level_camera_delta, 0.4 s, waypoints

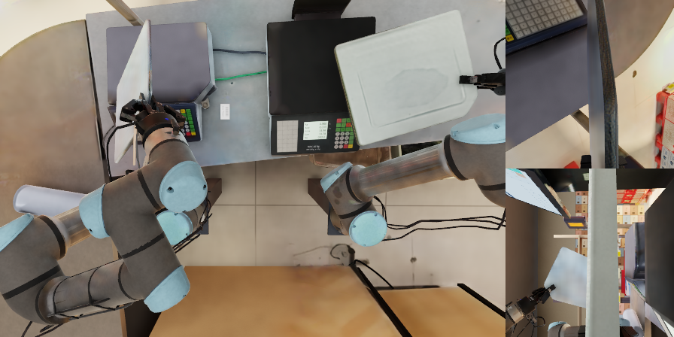R 569 977 167, -100 -4 3, -4 100 0, 26. L -247 745 86, -43 72 54, -82 -57 11, 17. Camera 1255, -2 100 -8, 100 2 0

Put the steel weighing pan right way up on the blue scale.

R500500500500500500474 L496509504503511512483
